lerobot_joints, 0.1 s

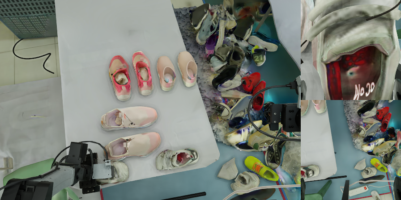R joints -12 77 98 -84 -6 -10, 276 -352 419, 47 0 -88, -1 -100 -1, 98. L joints -9 96 22 -12 14 75, 183 238 40, 4 -25 -97, -100 -9 -1, 95. Camera 98 32 1052, 35 -3 -93, -7 -100 0
{"right_j1.pos": -12.5, "right_j2.pos": 77.0, "right_j3.pos": 98.0, "right_j4.pos": -83.7, "right_j5.pos": -6.1, "right_j6.pos": -10.4, "right_grip.pos": 100, "left_j1.pos": -9.5, "left_j2.pos": 95.9, "left_j3.pos": 22.4, "left_j4.pos": -11.9, "left_j5.pos": 14.2, "left_j6.pos": 75.3, "left_grip.pos": 97}

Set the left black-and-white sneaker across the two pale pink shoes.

{"right_j1.pos": -12.5, "right_j2.pos": 77.0, "right_j3.pos": 98.0, "right_j4.pos": -83.7, "right_j5.pos": -6.1, "right_j6.pos": -10.4, "right_grip.pos": 100, "left_j1.pos": -10.1, "left_j2.pos": 97.7, "left_j3.pos": 22.7, "left_j4.pos": -11.7, "left_j5.pos": 14.3, "left_j6.pos": 74.2, "left_grip.pos": 88}
